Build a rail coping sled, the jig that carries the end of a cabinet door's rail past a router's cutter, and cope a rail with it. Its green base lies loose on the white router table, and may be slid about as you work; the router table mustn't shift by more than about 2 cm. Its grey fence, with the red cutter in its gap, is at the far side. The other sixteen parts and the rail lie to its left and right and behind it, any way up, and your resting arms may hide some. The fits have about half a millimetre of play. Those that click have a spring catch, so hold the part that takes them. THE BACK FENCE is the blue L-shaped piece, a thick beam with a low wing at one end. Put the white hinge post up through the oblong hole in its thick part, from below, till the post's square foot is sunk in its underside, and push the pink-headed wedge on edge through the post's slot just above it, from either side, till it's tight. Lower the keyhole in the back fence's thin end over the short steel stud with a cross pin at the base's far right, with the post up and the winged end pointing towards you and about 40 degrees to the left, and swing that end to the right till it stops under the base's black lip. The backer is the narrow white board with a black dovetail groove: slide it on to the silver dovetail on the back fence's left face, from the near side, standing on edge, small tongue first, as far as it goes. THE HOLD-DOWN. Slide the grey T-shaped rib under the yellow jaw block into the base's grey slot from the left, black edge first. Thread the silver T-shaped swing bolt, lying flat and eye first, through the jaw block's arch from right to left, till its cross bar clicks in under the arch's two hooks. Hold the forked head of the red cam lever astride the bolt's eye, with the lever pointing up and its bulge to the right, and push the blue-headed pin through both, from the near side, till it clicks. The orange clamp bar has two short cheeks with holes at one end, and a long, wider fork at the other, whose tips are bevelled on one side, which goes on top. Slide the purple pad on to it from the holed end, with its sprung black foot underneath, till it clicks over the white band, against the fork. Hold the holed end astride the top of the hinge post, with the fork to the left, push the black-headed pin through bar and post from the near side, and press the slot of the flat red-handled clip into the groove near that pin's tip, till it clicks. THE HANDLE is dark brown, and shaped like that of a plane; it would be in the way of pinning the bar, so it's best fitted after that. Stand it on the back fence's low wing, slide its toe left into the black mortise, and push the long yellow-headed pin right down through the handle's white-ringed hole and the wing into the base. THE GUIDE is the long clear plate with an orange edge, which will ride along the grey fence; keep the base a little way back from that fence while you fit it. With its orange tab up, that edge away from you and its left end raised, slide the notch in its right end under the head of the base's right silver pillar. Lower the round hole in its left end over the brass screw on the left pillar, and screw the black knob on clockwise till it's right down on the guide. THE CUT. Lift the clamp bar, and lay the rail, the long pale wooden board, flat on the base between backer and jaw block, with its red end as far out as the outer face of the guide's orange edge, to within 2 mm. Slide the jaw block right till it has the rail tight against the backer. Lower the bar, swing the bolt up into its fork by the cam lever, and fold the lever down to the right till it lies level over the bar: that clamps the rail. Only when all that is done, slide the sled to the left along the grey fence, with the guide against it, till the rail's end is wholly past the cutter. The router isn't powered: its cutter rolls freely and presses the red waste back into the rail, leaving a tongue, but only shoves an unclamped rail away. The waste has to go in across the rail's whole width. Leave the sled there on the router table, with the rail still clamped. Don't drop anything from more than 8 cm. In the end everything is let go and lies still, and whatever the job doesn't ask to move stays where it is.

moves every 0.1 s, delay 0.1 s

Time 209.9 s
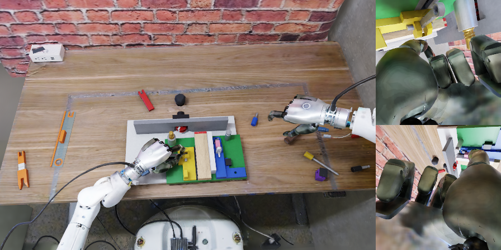C561 R575716369455589498569533436052e632666268 L496760364578558522528435571000e416725256

L501500502
hold
hold
L500504500
L500506500
